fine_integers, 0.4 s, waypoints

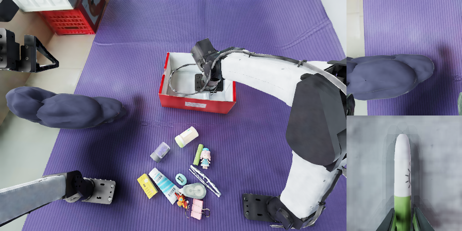R 418 -91 30, 33 -3 -94, 4 -100 4, 18. L 278 351 310, 48 -1 -88, -2 -100 0, 98. Camera 56 -5 560, 40 7 -92, 9 -100 -4
41831,-9113,2975,30627,699,5261,1804,27770,35060,31047,30383,-341,7722,9819

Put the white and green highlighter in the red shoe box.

42042,-8938,2446,30779,565,5223,0,27766,35060,31049,30383,-340,7722,9820
